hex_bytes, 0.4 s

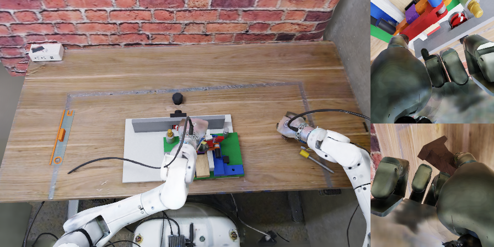R 421 1075 562, 25 94 21, 64 0 -77, 19, tips 42 -146 237, 43 -175 238, 32 -140 150, 53 -143 142, 67 -149 120. L 68 965 470, 29 95 12, -13 -9 99, 34, tips -8 144 239, -7 188 237, 4 149 142, 22 154 132, 41 162 118. Camera 1123, 0 88 48, 100 0 0

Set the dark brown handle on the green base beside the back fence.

8017FC67E82172E842FFF8008008008008008008008008008008008008008008008008008008008008009E9800800800800800800800800800800800800800800800
